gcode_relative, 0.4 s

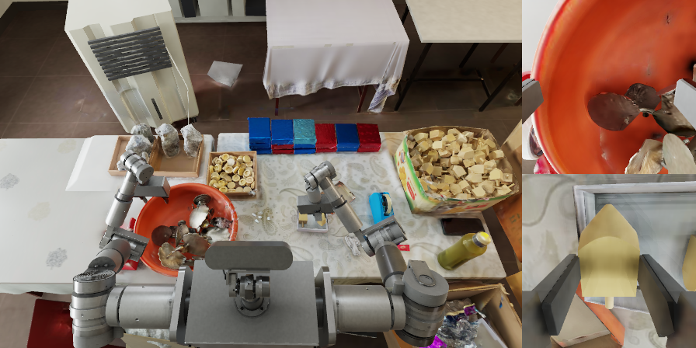R 436 -255 61, -1 -25 -97, 6 97 -26, 35. L 452 427 172, 0 2 -100, -1 -100 -2, 80. Camera -130 -37 1306, 53 3 -85, 1 -100 -2

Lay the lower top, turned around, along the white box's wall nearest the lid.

T1 G91 G1 X0.1 Y-5.0 Z-10.3 A0.1 B-0.2 C-0.4 S47.5
T2 G91 G1 X0.0 Y0.0 Z0.0 A0.0 B0.0 C0.0 S79.1
